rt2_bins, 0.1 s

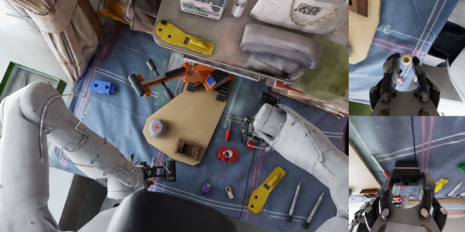R 413 -227 55, 0 1 -100, -19 -98 -1, 68. L 169 85 34, 8 -25 -97, -94 -33 1, 28. Camera 218 8 1192, 16 4 -99, 27 -96 0

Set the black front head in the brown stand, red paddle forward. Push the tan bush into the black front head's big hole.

0 128 128 128 128 128 128 199 128 128 128 128 128 128 255
